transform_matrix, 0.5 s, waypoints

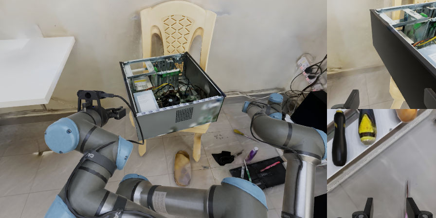R 760 -651 130, -1 -19 -98, -90 42 -7, 48. L 377 293 669, 84 -2 -54, -1 -100 2, 88. Camera -91 49 1167, 69 5 -72, 7 -100 0
right matrix: -0.430 -0.903 -0.005 0.760 -0.887 0.423 -0.185 -0.651 0.170 -0.075 -0.983 0.130; gripper: 0.048
left matrix: 0.536 -0.011 0.844 0.377 0.010 -1.000 -0.019 0.293 0.844 0.019 -0.536 0.669; gripper: 0.088

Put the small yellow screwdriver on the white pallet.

right matrix: -0.469 -0.882 0.054 0.792 -0.883 0.467 -0.050 -0.506 0.018 -0.071 -0.997 0.099; gripper: 0.050
